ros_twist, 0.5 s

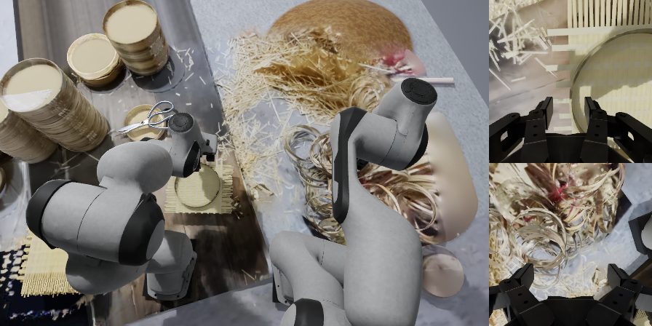R 307 -362 703, -1 -1 -100, -92 39 1, 85. L 343 153 450, 0 0 -100, -100 0 0, 38. Camera -21 -37 1541, 32 1 -95, 5 -100 0

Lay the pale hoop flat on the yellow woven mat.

right_twist: {linear: {x: 0.000, y: 0.000, z: 0.000}, angular: {x: 0.00, y: 0.00, z: 0.00}}
right_gripper: {position: 0.085}
left_twist: {linear: {x: 0.067, y: 0.072, z: 0.187}, angular: {x: 0.00, y: -0.01, z: 0.01}}
left_gripper: {position: 0.082}
